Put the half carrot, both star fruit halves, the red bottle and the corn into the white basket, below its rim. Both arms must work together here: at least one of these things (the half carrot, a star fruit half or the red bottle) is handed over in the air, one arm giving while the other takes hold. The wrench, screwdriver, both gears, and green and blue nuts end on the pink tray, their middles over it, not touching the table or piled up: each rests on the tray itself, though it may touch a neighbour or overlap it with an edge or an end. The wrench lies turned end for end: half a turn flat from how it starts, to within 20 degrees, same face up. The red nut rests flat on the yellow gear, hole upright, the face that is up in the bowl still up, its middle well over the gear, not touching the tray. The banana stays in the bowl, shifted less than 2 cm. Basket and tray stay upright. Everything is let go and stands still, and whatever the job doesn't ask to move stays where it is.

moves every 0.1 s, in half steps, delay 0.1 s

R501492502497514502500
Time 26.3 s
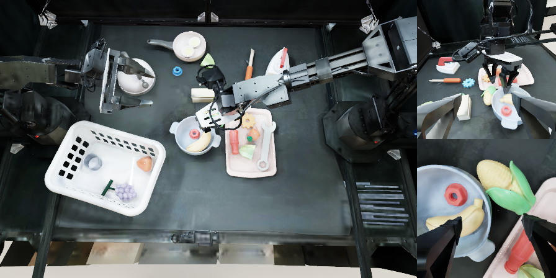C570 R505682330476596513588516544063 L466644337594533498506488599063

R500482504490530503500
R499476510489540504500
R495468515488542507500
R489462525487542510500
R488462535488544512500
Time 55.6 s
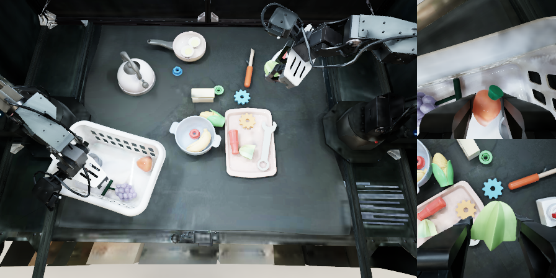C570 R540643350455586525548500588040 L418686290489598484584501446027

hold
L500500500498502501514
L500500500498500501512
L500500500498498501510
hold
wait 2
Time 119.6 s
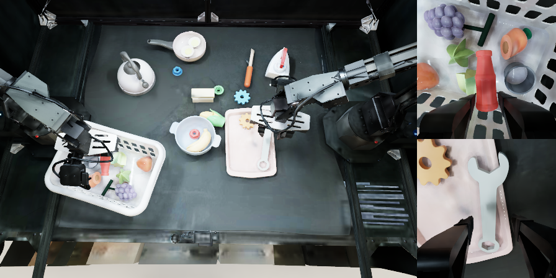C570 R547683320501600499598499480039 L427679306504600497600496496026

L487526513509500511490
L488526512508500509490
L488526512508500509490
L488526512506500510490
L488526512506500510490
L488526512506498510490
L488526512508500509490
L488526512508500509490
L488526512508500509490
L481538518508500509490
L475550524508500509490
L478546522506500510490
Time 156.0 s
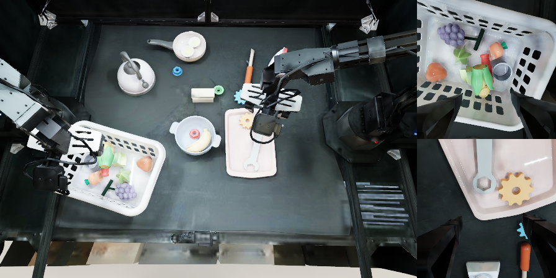C570 R540674336501600500404501529062 L424657302498600501600502495062

R459476577 L487456513
R459480580 L495470507
R458484583 L501480502
R457486581 L506488499
R468512560 L506490499
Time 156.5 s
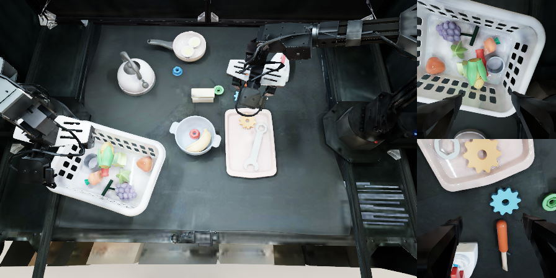C570 R532672352502600500404502529062 L421652304498600501600502495062

R479532540 L506490499
R486540524 L506490499
R489534520 L506490499
R496526514 L506490499
R501524509 L508492498
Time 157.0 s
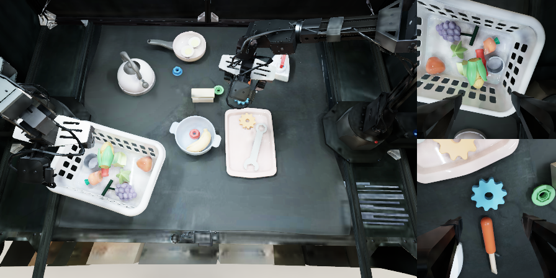C570 R528678359500600500405500530062 L421651304498600501600502495062

R501520506 L506494499
R504520507 L504496500
R506518506 L504496500
R506518506 L504496500
R506518506 L504496500
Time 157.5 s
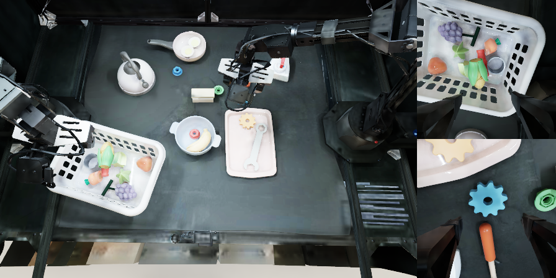C570 R527682359500600500405500530062 L421651303499600501600501495062

R506516506 L503498501
R503510505 L503498501
R503504505 L503498501
R504500507 L503498501
R506500506 L504498500
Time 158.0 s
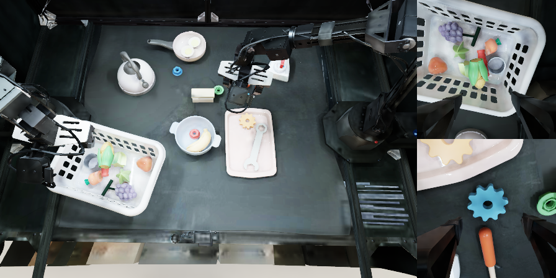C570 R527685359500600500405500530062 L421651303499600501600501495062

R506500506 L503498501
R506500506 L502498499
R506500506
R504500507
R502500503
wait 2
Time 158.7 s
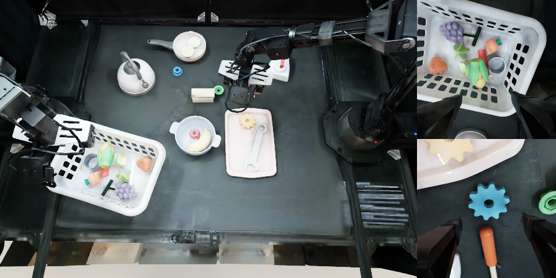C570 R528685359501600500405501530062 L422650303499600501600501496062

hold
R504516502
R506528506
R506532506
R505530504
R504526502
R502522503
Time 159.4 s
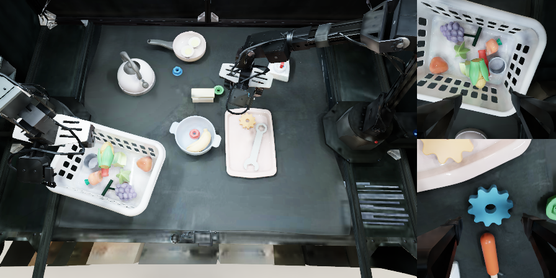C570 R528690360500600500405500530062 L422650303499600501600501496062

R503520501
R503520501
R503518501
R503518501
R501512502
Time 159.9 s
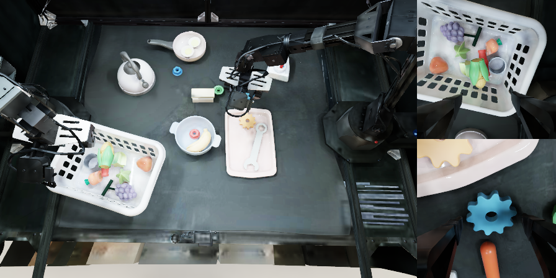C570 R529694360500600500405500530062 L422650303499600501600501496062

R503508501
R503506501
R504506500
R504506500
R504506500
R504506500
R504506500
R504506500
R504502500
R504498500
R504498500499500498460
R503498501500500500460
R503498501500500500460
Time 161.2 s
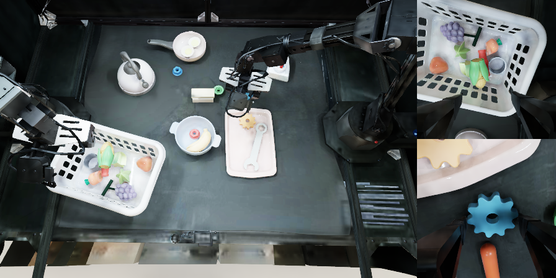C570 R529694360500600500405500530052 L422650303499600501600501496062

R500498500500500500460
R503498501500502500460
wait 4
R501470495
R501442490
R498434492501510502490
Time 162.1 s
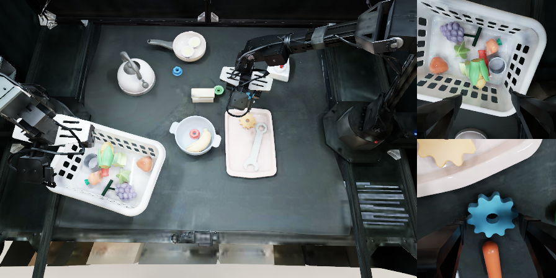C570 R530692360501600500405501531052 L422650303499600500600501496062

R490438494502520503490
R485454495502530503490
R485462497502536503490
R484472493500538504490
R485476490500540504490
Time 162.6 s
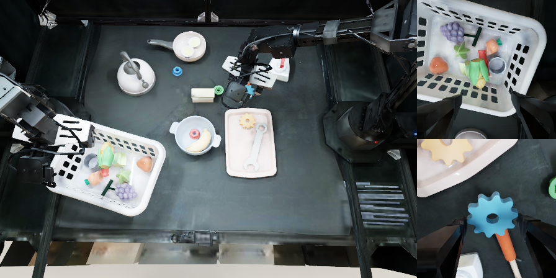C570 R531684359502600500414502551052 L422650303499600500600501496062

R485480486502540503490
R483482482502540503490
R484486477502540503490
R484488472503540505490
R485490467502540503490
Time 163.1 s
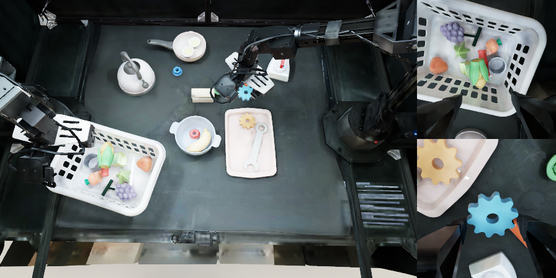C570 R531682357503600500437502577052 L422650303499600500600501496062

R488494463502538503490
R492500458501538502490
R494502455501540502490
R493504453499540503490
R492506451499538503490
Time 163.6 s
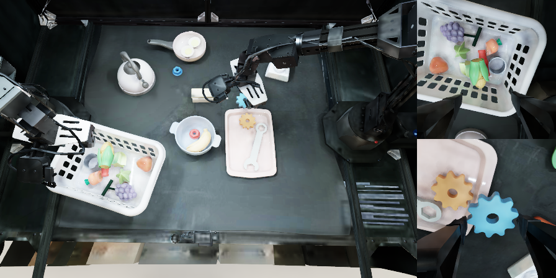C570 R530682349502600500467501594052 L422650303499600500600501496062

R493506453501540502490
R494504457501540502490
R493502460501538502490
R495504464501540502490
R494504462501540502490
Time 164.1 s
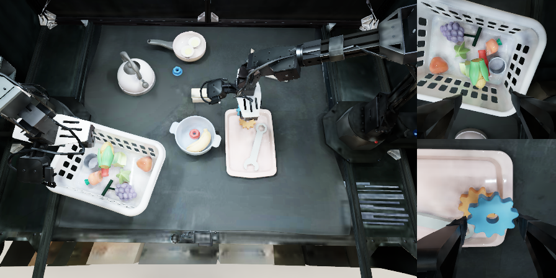C570 R530684341503600500501500600052 L422650303499600500600501496062

R492502463502540503490
R494504462501538502490
R494504462501538502490
R496504461501538502490
R494506462501540502490
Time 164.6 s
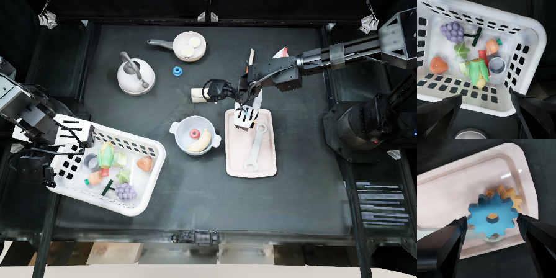C570 R530685334503600500535499594052 L422650303499600500600501496062

R494508457501540502490
R497510455501540502490
R496512458501538502490
R495512464501538502490
R497518476500530500490
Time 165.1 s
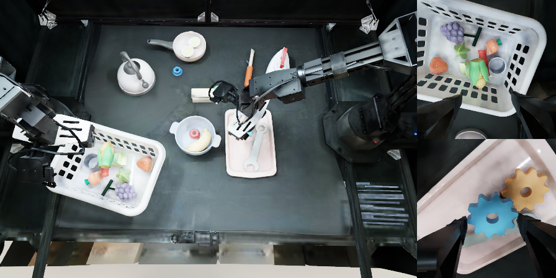C570 R530687326502600500565499576052 L422650303499600500600501496062

R499524482500518500490
R498522489500512500490
R498520489
R498520492
R498520492
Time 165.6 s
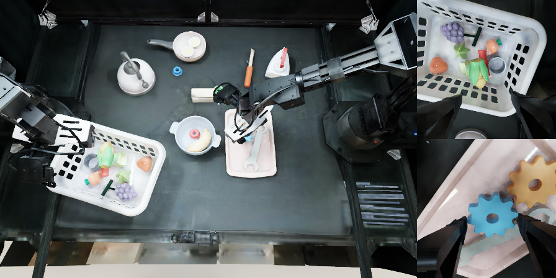C570 R530690324502600499575499566052 L422650303499600500600501496062

R497520495
R499514494
R499510494
R499504494
R499504494
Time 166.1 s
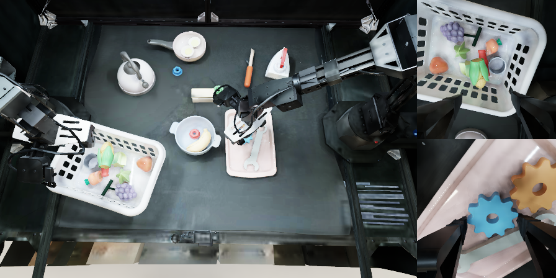C570 R530693323502600499575499566052 L422650303499600500600501496062

R499504494
R499504494
R499504494
R499504494
R499504494
R499502494
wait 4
R498500501500498500514
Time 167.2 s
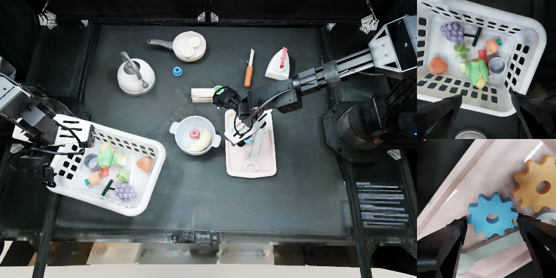C570 R530693323502600499574499567052 L422650303499600500600501496062

R497500499500500500509
R497500499500500500508
hold
R497498502
R497498502
R497472502
R497446502500496500500
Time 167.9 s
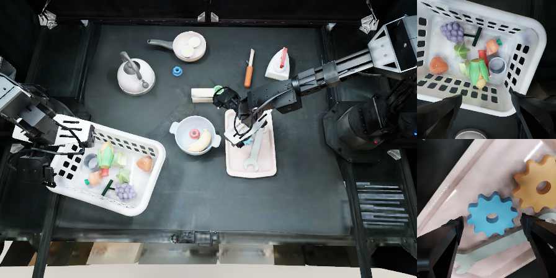C570 R530694323503600499574498567060 L422650303499600500600501496062

R493436500499482503500
R489442502500468504500
R486456508500460504491
R483464515500456504491
R478470527499456505494
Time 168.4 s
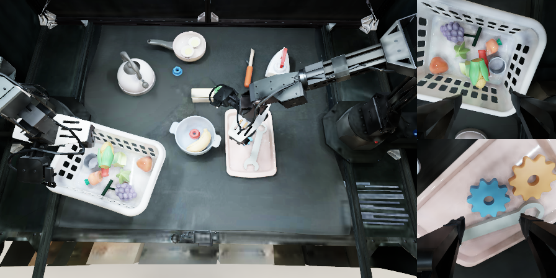C570 R531685323504600500559498581055 L422650303499600500600501496062

R472472540499458505500
R468474556500460504500
R466478564499460503500
R465482567499460503500
R465484567499460503500
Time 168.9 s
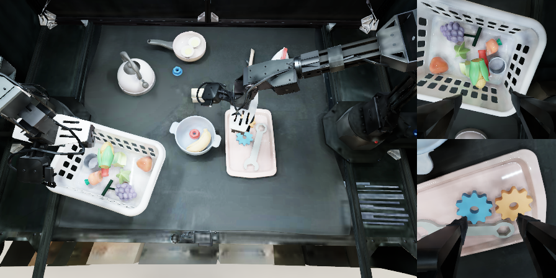C570 R526681332503600500526499597052 L422650303499600500600501496062

R466484561499460503500
R467484559499460503500
R468484556499460503500
R469484558499460503500
R471484557499458503500
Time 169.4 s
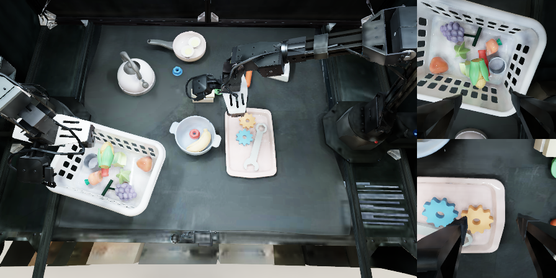C570 R520680344503600500492500600052 L422650303499600500600501496062

R471486557499458503500
R471484557500458504500
R471484557500460504500
R470484559500460504500
R472486556499462503500
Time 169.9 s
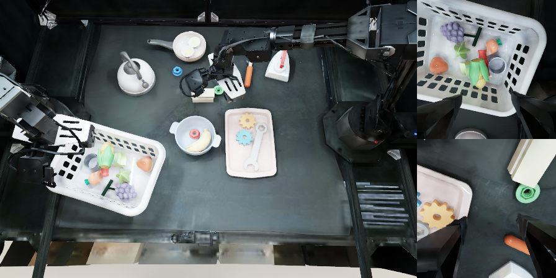C570 R515678354502600500458501591052 L422650303499600500600501496062

R478486541499476503500
R482490536499476503500
R483492533499474505500
R484494532499474505500
R486498527500486504500
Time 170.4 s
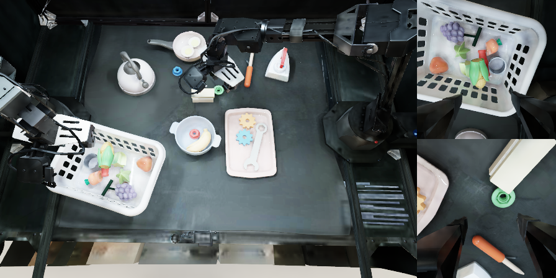C570 R511679362502600500437502577052 L422650303499600500600501496062

R488502519500494504500
R490504515
R490502515
R490504515
R492502514
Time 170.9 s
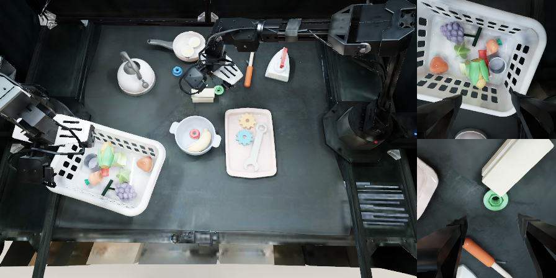C570 R510681364502600500433501574052 L422650303499600500600501496062

R495498512
R494492510
R496490509
R496490509
R496490509
R496490509
R496490509
R496490509
R496490509
R496490509
R496490509
R496490509
R496490509
R496490509
R497492506
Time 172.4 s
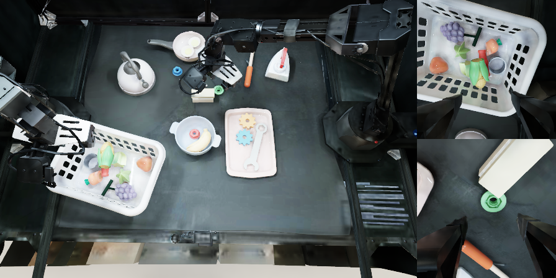C570 R510683365502600500433501574052 L422650303499600500600501496062

R496492505
R496490505
R496490505
R496490505
R496490505
R496490505
R495492503
R495492503
R497492502
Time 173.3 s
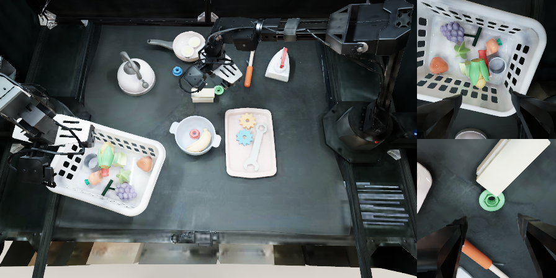C570 R510682365501600500433501574052 L422650303499600500600501496062

R498494501
R498494501
R498494501
R500516504
R503532505
R506538503
R511542498
R510540497
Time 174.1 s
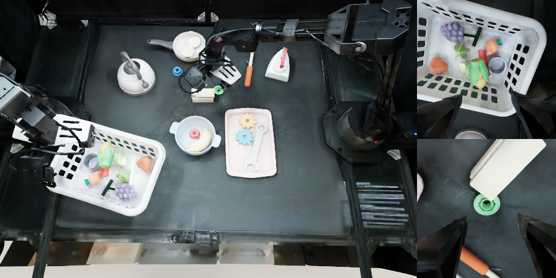C570 R508685366499600501433499574052 L422650303499600500600501496062

R510538497
R510534497
R510528497
R510526497
R510528497
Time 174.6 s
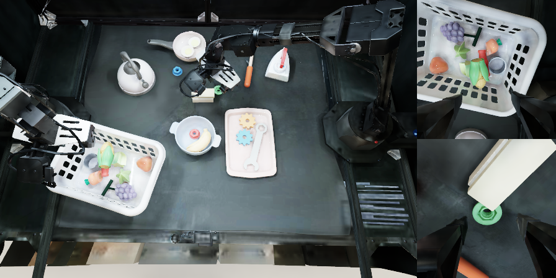C570 R508690366499600501433499574052 L422650303499600500600501496062

R510528497
R510526497
R510520497
R511514496
R511512496
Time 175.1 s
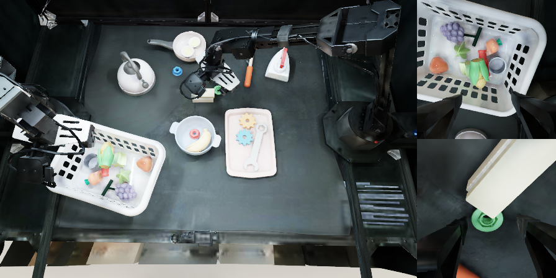C570 R508693366499600501433499574052 L422650303499600500600501496062

R511512496
R510512497
R510512497
R508508498
R508508498
R508508498
R508508498
R508506498
R506506499
R506504499
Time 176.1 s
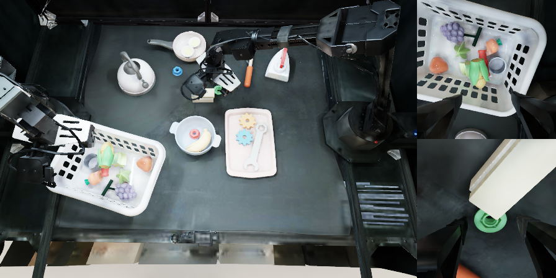C570 R509694366500600500433500574052 L422650303499600500600501496062

R504504500
R504504500
R504504500
R504504500
R504504500
R504504500
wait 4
R500500500500498500460
R500500500500498500460
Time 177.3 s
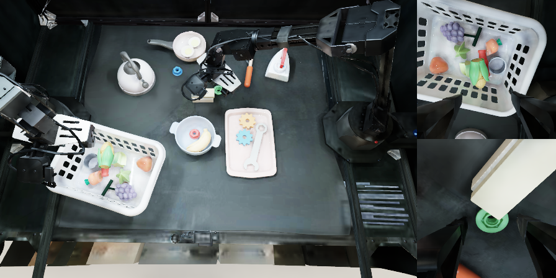C570 R510694366500600500433500574045 L422650303499600500600501496062

R499500498500500500462
R499500498500500500467
R499500498500500500467
R499500498500500500467
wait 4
R508476514
R517452529
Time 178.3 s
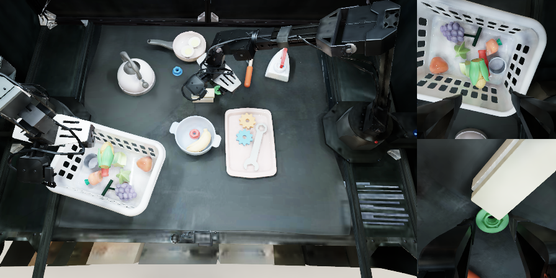C570 R510694366501600500433500574033 L422650303499600500600501496062

R515428530500486500490
R505412525500472504490
R497422502501462506490
R495436484501460506490
R500452456501458506490
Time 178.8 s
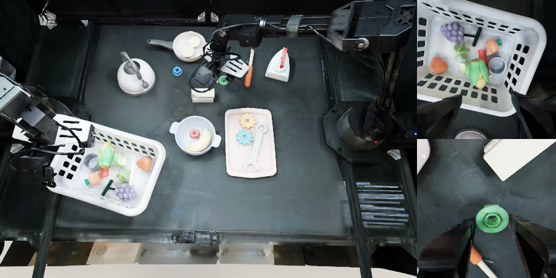C570 R514684369503600499421503561033 L422650303499600500600501496062

R504464432500456504490
R508478414502458503490
R512490410501460502490
R510494434501470502490
R513498435499470503490
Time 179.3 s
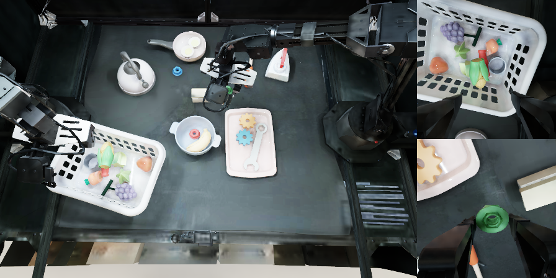C570 R515679355501600500406502534033 L422650303499600500600501496062

R515498431499464503490
R510496446499472503490
R509498437501470502490
R512500430501466502490
R512500445501472502490
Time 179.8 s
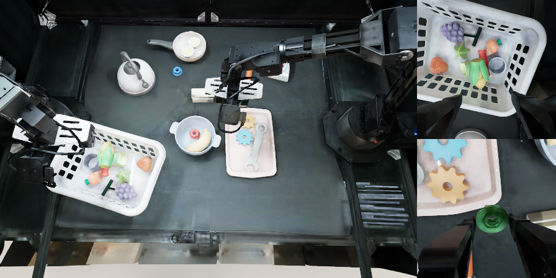C570 R518680342501600500401501512033 L422650303499600500600501496062

R510500438500470500490
R514500434498466501490
R512500445498472501490
R512502437499472503490
R514504434501470502490
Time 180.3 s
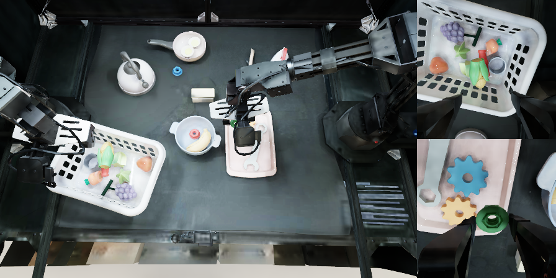C570 R521680329501600499401500489033 L422650303499600500600501496062

R513502439500474500490
R513504432500470500490
R515508431500468500490
R515508438500472500490
R511512452500468500490
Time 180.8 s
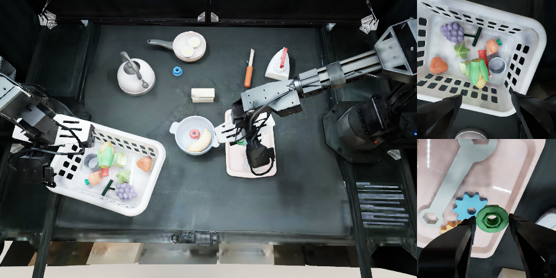C570 R524682316500600500405500468033 L422650303499600500600501496062

R509518467500462500490
R505528481500470500490
R506534490500482500490
R505536497499490498490
R503530498500492500490
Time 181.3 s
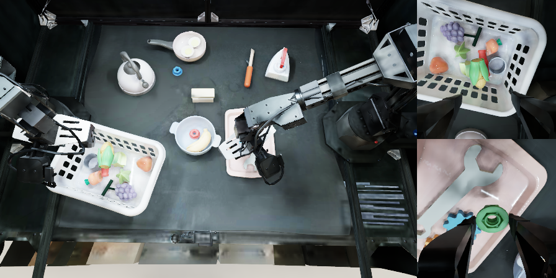C570 R525686310499600499414499449033 L422650303499600500600501496062

R503524498
R503522498
R503522498
R505522497
R503522498
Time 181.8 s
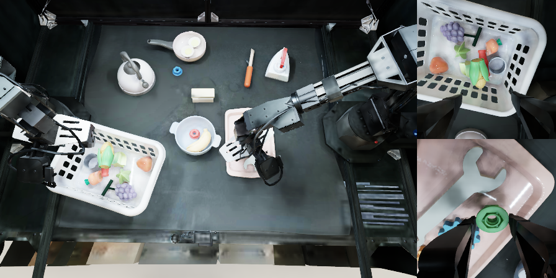C570 R524690310499600499415498448033 L422650303499600500600501496062

R505516497
R505510497
R506506499
R503506498
R505506497
R505506497
R505506497
R505506497
R505506497
R503504498
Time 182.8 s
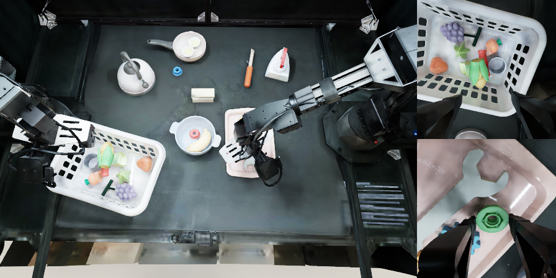C570 R525692310499600499415499447033 L422650303499600500600501496062

hold
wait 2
R500500500500500500514
R500500500500500500509
R500500500500500500507
hold
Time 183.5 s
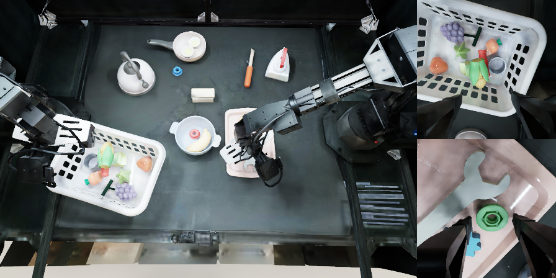C570 R525693310499600499415499447042 L422650303499600500600501496062

hold
hold
R498468501502502499500
R498436501
R491394505508510502500
R482368508512516505500
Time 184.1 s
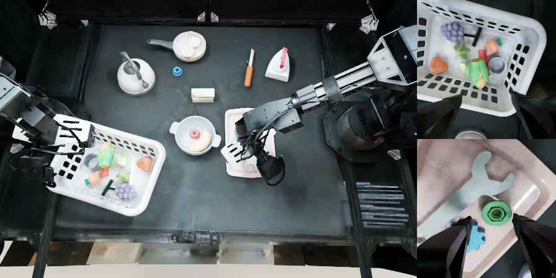C570 R526688310502600501415502448042 L422650303499600500600501496062

R468392528513516506509
R456424547511514507509
R448446561510516506506
R459466549507514505500
R458478550505512504500
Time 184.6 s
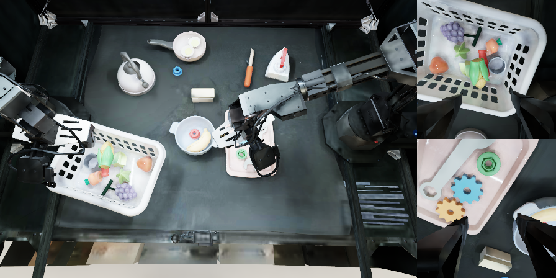C570 R520671317501600510410505456050 L422650303499600500600501496062

R451486559506512506500
R443486573507514505500
R457486558506510506500
R458486555507510505500
R451486559507510505500
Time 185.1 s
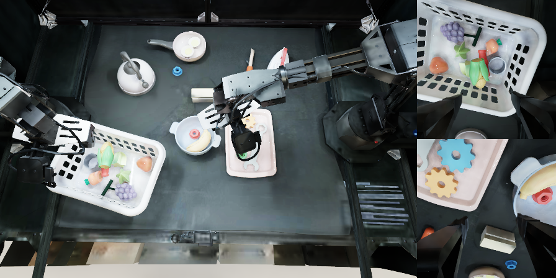C570 R512671328501599514407506463050 L422650303499600500600501496062

R443486573507512505500
R458486559506510506500
R457484558506510506500
R450484562507510508500
R444484575509512507500
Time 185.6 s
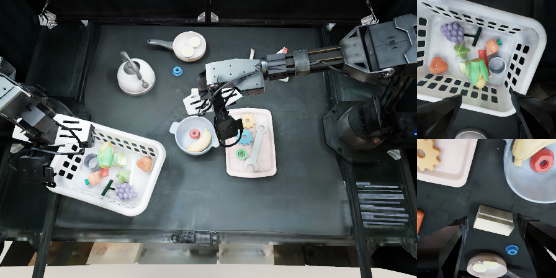C570 R503671339501598519405507469050 L422650303499600500600501496062

R460484558507510505500
R458482559509510507500
R451482563509510507500
R445480576510512508500
R462480562507510508500
